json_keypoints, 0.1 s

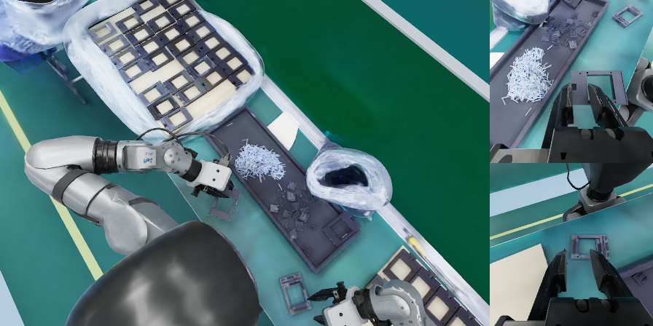R 149 -181 54, -67 24 -70, 34 94 -1, 34. L 150 141 71, 37 -60 -71, -85 -52 -1, 24. Camera 107 16 663, 19 25 -95, 80 -61 0
{"right": {"points": [229.1, -209.9, 138.6, 139.5, -206.7, 54.5, 157.6, -156.1, 54.2]}, "left": {"points": [105.0, 212.2, 156.1, 131.2, 129.2, 70.7, 168.4, 152.0, 71.1]}}

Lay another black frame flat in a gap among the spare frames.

{"right": {"points": [229.1, -210.0, 138.7, 139.4, -207.1, 54.5, 157.9, -155.7, 54.2]}, "left": {"points": [106.2, 214.3, 159.5, 136.8, 134.3, 73.9, 164.0, 150.8, 74.1]}}
